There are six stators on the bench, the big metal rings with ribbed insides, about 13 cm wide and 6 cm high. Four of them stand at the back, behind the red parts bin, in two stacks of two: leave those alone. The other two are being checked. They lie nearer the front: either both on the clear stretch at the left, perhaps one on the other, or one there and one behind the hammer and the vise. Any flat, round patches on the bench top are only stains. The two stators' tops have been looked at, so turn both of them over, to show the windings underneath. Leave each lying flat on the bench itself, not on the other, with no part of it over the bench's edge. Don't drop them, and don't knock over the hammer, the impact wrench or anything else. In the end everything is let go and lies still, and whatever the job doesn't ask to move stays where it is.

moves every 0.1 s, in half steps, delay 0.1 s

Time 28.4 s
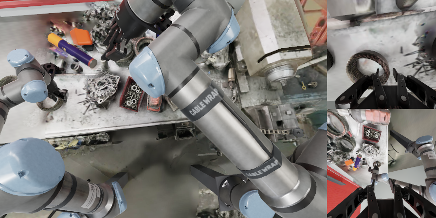C578 R462613313437576487499482402048 L375726306498597476600500490048

L499518496499500498478
L499510496499500498465
L499506498499500498465
L499502498499500498460
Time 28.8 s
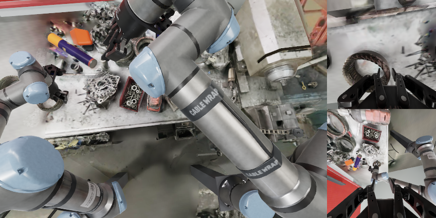C578 R462613313437576487499482402048 L375728306498597476600500490026

L499502498500500500474
L499502498500500500480
L499502498498500501483
L499502498498500501483
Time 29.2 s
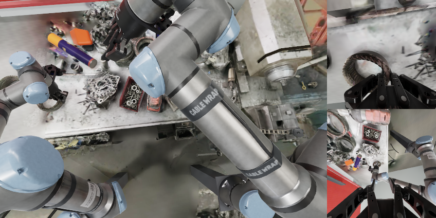C578 R462613313437576487499482402048 L375728306498597476599500490018

L499502498498500501483
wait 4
L500498500
L500496500
L500486500501500497490
L500474500
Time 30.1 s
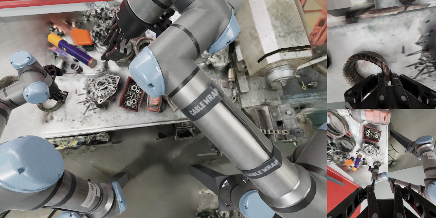C578 R462613313437576487499482402048 L375728306498597475599500490017

L498454501507500491490
L496436500514500486490
L491418499524502473490
L488406496533502463490
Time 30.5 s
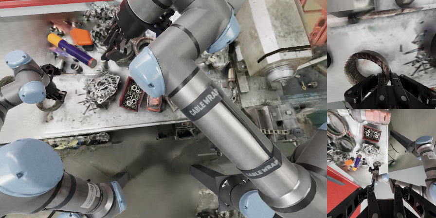C578 R462613313437576487499482402048 L375723305502598478599496490017

L484402493542502453490
L483404490548502447490
L478412487553502443490
L475422486554502440490
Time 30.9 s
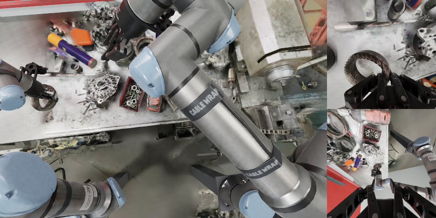C578 R462613313437576487499482402048 L374712304522597494597478487017

L472436483556502439490
L469446482557502439490
L467454481557502437490
L464460480557500437490
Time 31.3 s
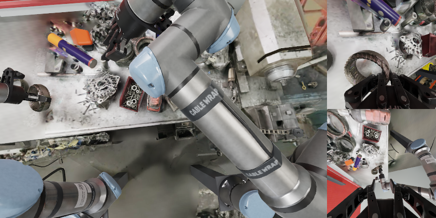C578 R462613313437576487499482402048 L370705302546587514588457478017

L461464477557500437490
L458468476557500437490
L454470477557500439490
L454474475557500439490
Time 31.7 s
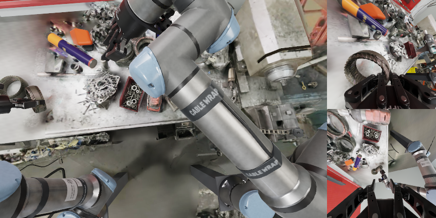C578 R462613313437576487499482402048 L367702299568567531573441466017

L454484475556500439490
L454492475556498439490
L456504476550498446490
L460512479543498451490
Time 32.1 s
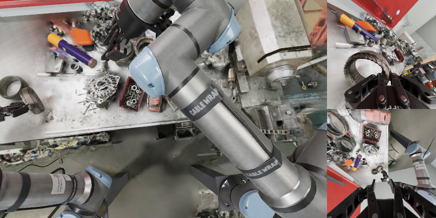C578 R462613313437576487499482402048 L362700295582539542556433451017

L468518485533498463490
L477522490524498473490
L484520493515498483490
L490516497510498492490
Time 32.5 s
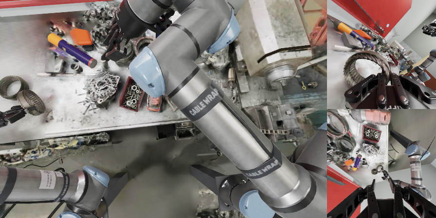C578 R462613313437576487499482402048 L359703294586520546546432443017

L493512498505498496490
L496506500
L496502501
L496500501
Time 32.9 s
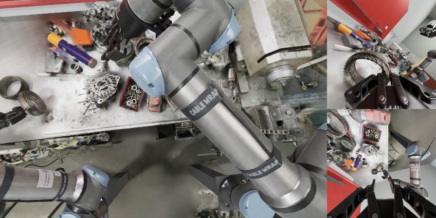C578 R462613313437576487499482402048 L358704293587518547545433442017

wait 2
L498502501
L498504501
L497506499502500499490
L497506499
L499508498
L499506498
L500506500
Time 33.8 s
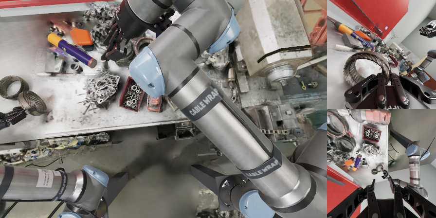C578 R462613313437576487499482402048 L358705293587517547545433441017

L500506500
L500506500
L500508500
L500508500
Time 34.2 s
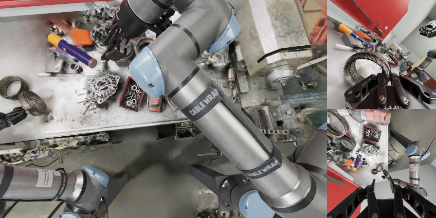C578 R462613313437576487499482402048 L358706293587517547545433441017

L500508500
L500508500
L500500500
hold
L500498500
L499496498
L499496498
L499496498500500500532
L499496498500500500532
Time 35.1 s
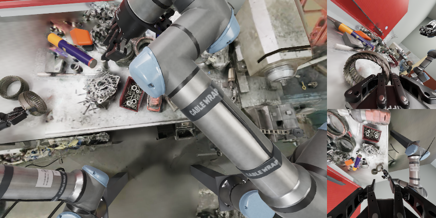C578 R462613313437576487499482402048 L358706293587517547545433441017

L500496500500500500532
L500496500500500500532
L497496499500500500529
L494496496501500502513
